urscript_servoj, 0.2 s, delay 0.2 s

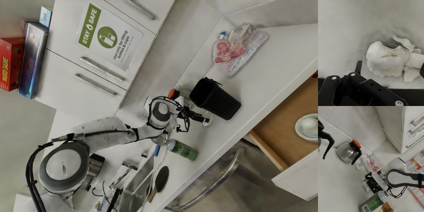R joints 6 32 -4 -105 -13 144 57, 677 3 22, 13 -16 -98, 72 70 -2, 88. Camera 200 -488 454, 61 75 -23, 23 -46 -86
servoj([0.1044, 0.5629, -0.0673, -1.8379, -0.2334, 2.5146, 0.9982])
rq_move(0)

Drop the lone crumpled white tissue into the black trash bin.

servoj([0.0691, 0.5723, -0.0358, -1.8324, -0.1942, 2.5258, 0.9429])
rq_move(153)
